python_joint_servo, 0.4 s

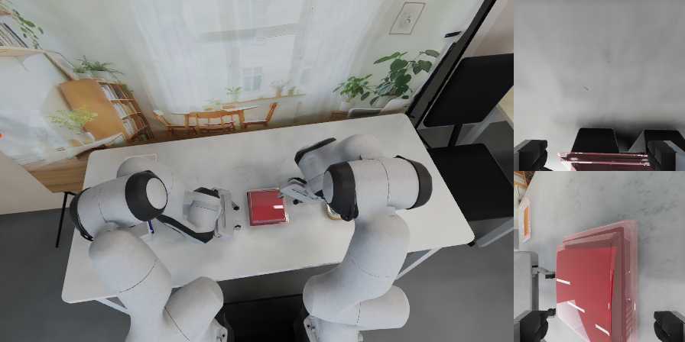R joints -14 18 12 -141 66 135 -14, 439 -142 96, 2 70 -71, -2 -71 -70, 78. L joints 35 32 -43 -143 -70 153 19, 403 71 47, 0 -72 -69, 100 1 -1, 74. Camera -131 20 1182, 55 -4 -83, -10 -99 -2
right.servo_j([-0.242, 0.316, 0.210, -2.461, 1.160, 2.350, -0.238])
right.gripper.move(0.078)
left.servo_j([0.605, 0.562, -0.749, -2.497, -1.215, 2.675, 0.324])
left.gripper.move(0.074)

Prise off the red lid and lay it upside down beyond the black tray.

right.servo_j([-0.251, 0.328, 0.214, -2.453, 1.175, 2.345, -0.257])
left.servo_j([0.619, 0.563, -0.761, -2.507, -1.218, 2.686, 0.341])
